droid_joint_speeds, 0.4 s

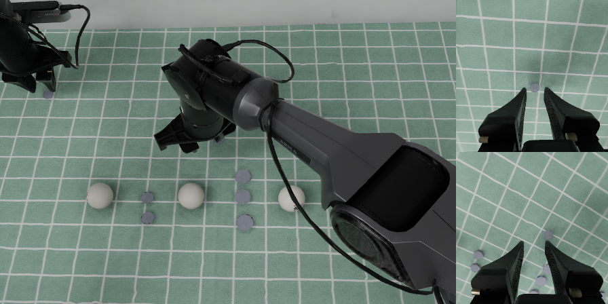R joints 46 135 -115 -5 65 20, 377 52 45, 16 6 -98, 45 -89 2, 36. L joints 6 136 -115 -3 67 5, 498 340 34, 9 1 -100, 4 -100 -1, 28. Camera 10 -13 689, 47 4 -88, 0 -100 -4

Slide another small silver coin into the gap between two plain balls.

[-0.07, 0.03, 0.11, 0.00, -0.16, -0.03, 0.64, 0.00, 0.00, 0.00, 0.00, 0.00, 0.00, 0.72]
